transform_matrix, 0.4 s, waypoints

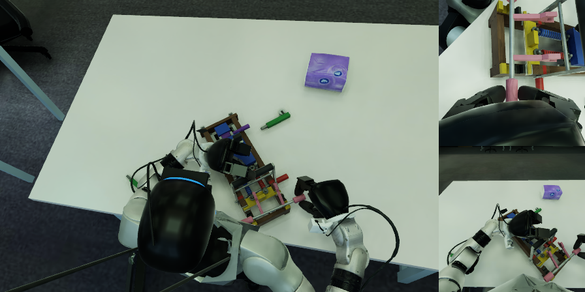R 177 -205 73, 6 63 -77, 74 49 46, 13, tips -27 76 127, -27 98 122, -56 44 53. L 200 -78 123, -23 -83 -51, -47 -36 80, 16, tips 22 70 121, 27 98 122, 53 40 49. Camera -98 -164 902, 42 21 -88, 20 -97 -14
right matrix: -0.665 0.744 0.058 0.177 0.602 0.489 0.632 -0.205 0.442 0.455 -0.773 0.073; gripper: 0.013; thumb: -0.027 0.076 0.127; index: -0.027 0.098 0.122; middle: -0.056 0.044 0.053
left matrix: 0.850 -0.474 -0.231 0.200 -0.426 -0.357 -0.831 -0.078 0.312 0.805 -0.505 0.123; gripper: 0.016; thumb: 0.022 0.070 0.121; index: 0.027 0.098 0.122; middle: 0.053 0.040 0.049

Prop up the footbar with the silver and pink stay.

right matrix: -0.717 0.696 0.036 0.177 0.544 0.527 0.653 -0.193 0.436 0.488 -0.756 0.069; gripper: 0.000
left matrix: 0.850 -0.474 -0.230 0.200 -0.425 -0.358 -0.831 -0.078 0.312 0.804 -0.506 0.123; gripper: 0.000
